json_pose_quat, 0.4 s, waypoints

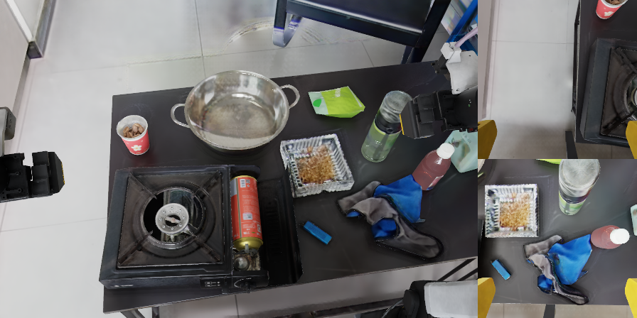R 267 -348 312, 47 -1 -88, -3 -100 0, 94. L 270 345 317, 48 2 -87, 1 -100 -2, 94. Camera -88 66 826, 55 -10 -83, -18 -98 0
{"right": {"position": [0.267, -0.348, 0.312], "rotation": [0.002, 0.970, -0.013, 0.241], "gripper": 0.094}, "left": {"position": [0.270, 0.345, 0.317], "rotation": [0.011, -0.968, -0.004, -0.250], "gripper": 0.094}}

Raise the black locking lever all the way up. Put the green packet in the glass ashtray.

{"right": {"position": [0.283, -0.320, 0.322]}, "left": {"position": [0.247, 0.329, 0.297], "gripper": 0.085}}
